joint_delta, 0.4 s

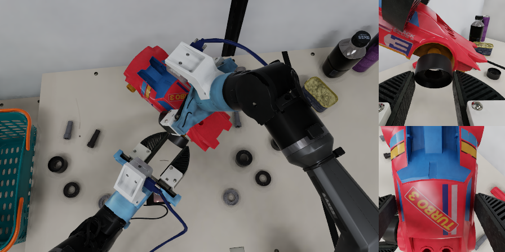R joints 23 100 -99 17 61 -29, 408 -52 228, 39 44 -81, 73 -68 -1, 95. L joints -46 93 -32 0 -49 0, 327 -23 161, 72 -68 -15, -68 -73 1, 44. Camera 169 -44 723, 33 -3 -94, -11 -99 -1

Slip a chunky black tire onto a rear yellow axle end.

R500500500500500500459 L501458460502627498485
